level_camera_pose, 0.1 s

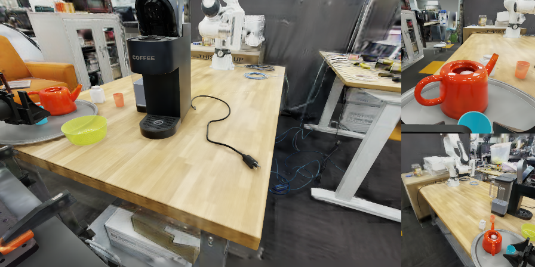R -542 288 604, 23 9 97, 97 0 -23, 70. Camera 323, 1 51 86, 100 -2 0
R365572401523509597597500477070

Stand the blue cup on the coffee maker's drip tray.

R366572402522510597597499478058
